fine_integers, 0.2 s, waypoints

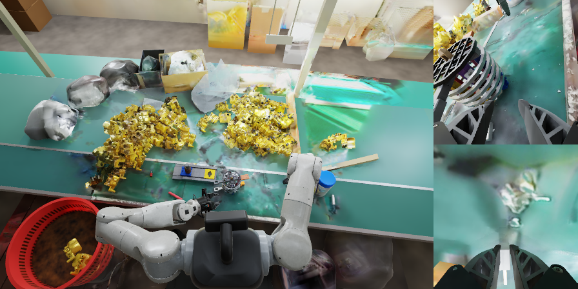R 412 -421 30, 1 0 -100, -26 97 0, 12. L 330 7 79, 39 -74 -54, -87 -12 -48, 29. Camera -119 31 1310, 54 -2 -84, -5 -100 -1
41236,-42146,3023,-4092,31058,54,1152,33015,668,7896,17115,-19195,13639,2940

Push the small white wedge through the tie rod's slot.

41585,-39296,6037,-6182,30706,50,0,33000,674,7876,17106,-19202,13636,2850
